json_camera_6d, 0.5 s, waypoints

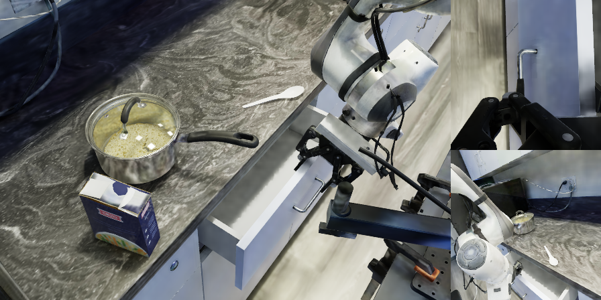R 184 61 978, -46 67 58, -76 -64 14, 67. Camera 699, 0 -67 -75
{"arm": {"position": [0.184, 0.061, 0.978], "rotation": [-0.464, 0.373, -0.804, -0.758, -0.637, 0.141], "gripper": 0.067}}

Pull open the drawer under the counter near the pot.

{"arm": {"position": [0.239, 0.085, 0.947], "rotation": [-0.455, 0.371, -0.809, -0.768, -0.623, 0.146], "gripper": 0.053}}
